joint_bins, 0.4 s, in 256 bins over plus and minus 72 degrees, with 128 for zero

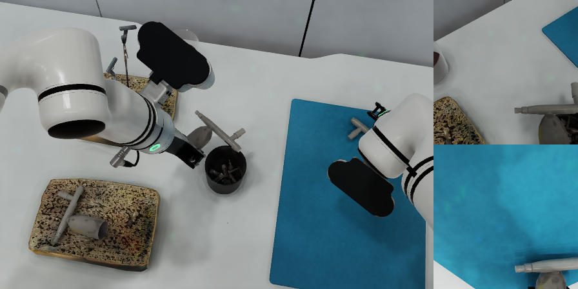R joints 71 117 -154 -13 53 37 -98, 558 -205 26, 54 -22 -81, 52 84 12, 29. L joints -61 -81 153 83 -66 -46 -38, 416 112 103, 32 -20 -93, -55 -83 -1, 29. Camera 114 10 775, 42 8 -90, 19 -98 0

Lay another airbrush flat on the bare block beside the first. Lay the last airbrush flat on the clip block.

128 128 128 128 128 128 128 0 122 118 126 110 135 114 80 0
